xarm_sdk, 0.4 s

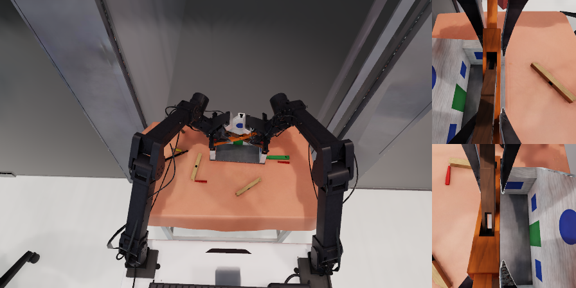R 425 -88 150, 4 59 -81, 100 -5 1, 16. L 429 7 153, -5 -77 -64, -100 5 1, 16. Camera -172 36 991, 57 2 -82, 3 -100 0
right.set_servo_cartesian([424.6, -88.2, 150.0, 179.2, -36.0, 87.6])
right.set_gripper_position(163)
left.set_servo_cartesian([429.0, 7.2, 153.1, 179.4, -50.4, -92.7])
left.set_gripper_position(164)

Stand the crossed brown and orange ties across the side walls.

right.set_servo_cartesian([424.6, -88.6, 143.7, 179.5, -35.3, 87.4])
right.set_gripper_position(0)
left.set_servo_cartesian([429.2, 8.1, 146.5, 179.3, -49.4, -92.7])
left.set_gripper_position(0)
